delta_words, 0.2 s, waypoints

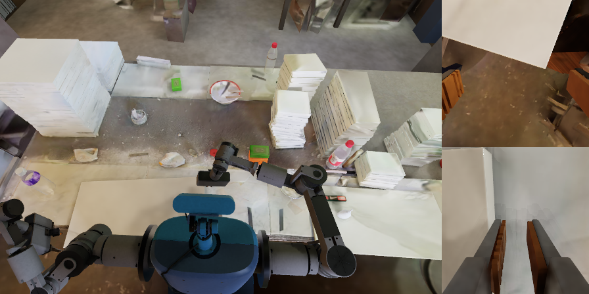R -47 1046 443, -18 97 15, 98 17 5, 14. L -675 1045 185, 22 97 -8, 37 -16 -91, 68. Camera 1084, 1 85 53, 100 -1 0

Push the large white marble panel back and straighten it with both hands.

R left 2 down 7 near 1 tipaway 0 close 1 L right 3 down 10 tipaway 6 ccw 1 tipleft 1 close 1
